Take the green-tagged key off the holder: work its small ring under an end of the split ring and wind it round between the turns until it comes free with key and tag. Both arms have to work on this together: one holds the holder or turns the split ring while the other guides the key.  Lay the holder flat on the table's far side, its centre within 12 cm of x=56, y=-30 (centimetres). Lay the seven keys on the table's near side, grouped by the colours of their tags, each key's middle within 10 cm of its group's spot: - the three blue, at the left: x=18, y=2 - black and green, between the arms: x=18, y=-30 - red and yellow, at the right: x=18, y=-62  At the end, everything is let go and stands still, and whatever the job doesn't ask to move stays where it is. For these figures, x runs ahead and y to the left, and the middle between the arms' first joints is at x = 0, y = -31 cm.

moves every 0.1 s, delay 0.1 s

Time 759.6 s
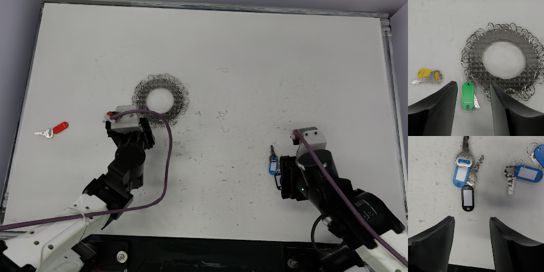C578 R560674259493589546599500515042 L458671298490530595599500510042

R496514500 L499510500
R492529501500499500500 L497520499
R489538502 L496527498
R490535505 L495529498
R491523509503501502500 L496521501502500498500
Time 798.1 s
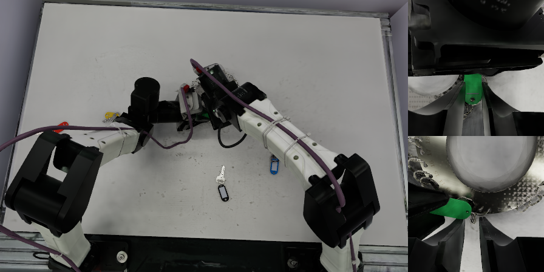C578 R515689301488595530593499538017 L508683304595528514515498401021

R500501501501500501483
R500501501501500501490
R500501501501500501494
R500501501500500501494
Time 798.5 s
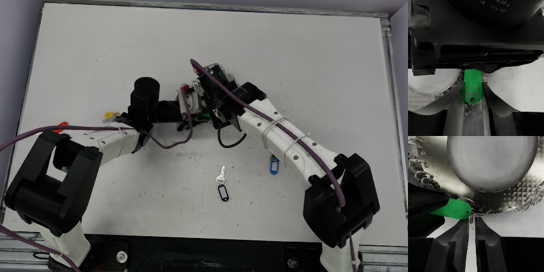C578 R515689301488595530593499538006 L508683304595527513515498401021

R500501501501500501494
hold
hold
hold
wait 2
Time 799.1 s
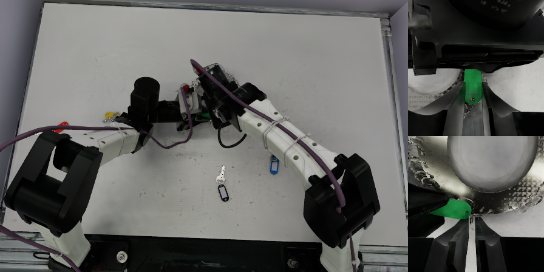C578 R515689301488594531593500538006 L508683304595527514515498401021

hold
hold
hold
L500500498
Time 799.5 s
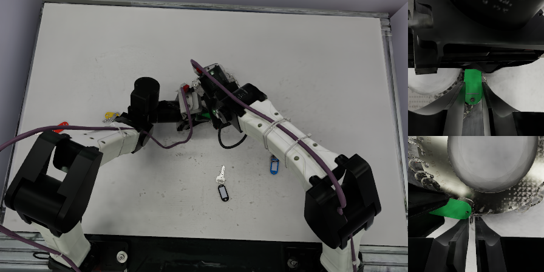C578 R515689301488594531593500538006 L508683304595527514515498401021

L498500497
R500500500 L496500495
R499499501 L494501494
R498498502501500501494 L494501492
R498497503503500502494 L493501491
R497496504506500503494 L493501491
R497494504509500504494 L494499491
R498493504511501505494 L494496493
